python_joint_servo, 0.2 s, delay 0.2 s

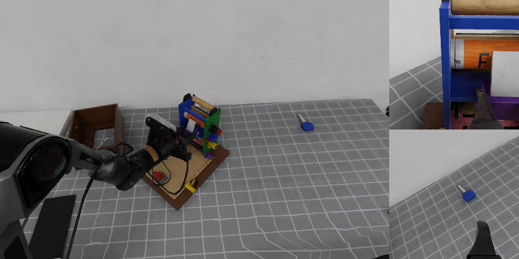R joints 7 48 -45 -27 40 54, 274 -325 315, 81 -18 -56, -39 -87 -29, 40. L joints -19 119 -42 25 -56 -11, 420 75 113, 72 -64 -28, -67 -75 -1, 31. Camera 11 38 597, 66 2 -75, 0 -100 -3
right.servo_j([0.130, 0.843, -0.794, -0.465, 0.706, 0.938])
right.gripper.move(0.040)
left.servo_j([-0.335, 2.072, -0.740, 0.444, -0.979, -0.190])
left.gripper.move(0.031)

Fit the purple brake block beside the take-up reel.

left.servo_j([-0.338, 2.086, -0.759, 0.448, -0.960, -0.202])
left.gripper.move(0.000)
